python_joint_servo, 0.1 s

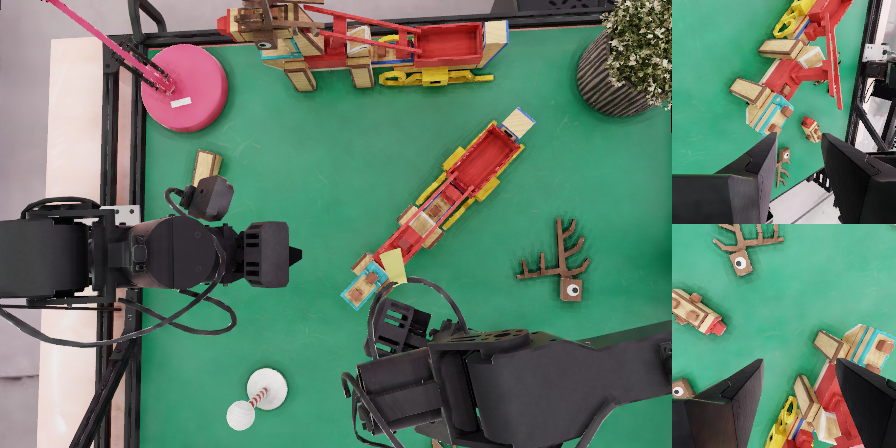R joints 13 116 122 -86 -3 -57, -98 -60 217, -9 15 -99, 34 94 11, 46. L joints 3 73 68 -45 1 -88, 5 116 251, 1 -64 -77, 1 -77 64, 28. Camera 13 -20 822, 5 13 -99, 0 -99 -13
right.servo_j([0.235, 2.032, 2.122, -1.504, -0.049, -0.991])
right.gripper.move(0.046)
left.servo_j([0.047, 1.278, 1.190, -0.792, 0.014, -1.539])
left.gripper.move(0.028)

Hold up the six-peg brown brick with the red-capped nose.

right.servo_j([0.470, 2.062, 2.101, -1.512, 0.135, -0.948])
right.gripper.move(0.047)
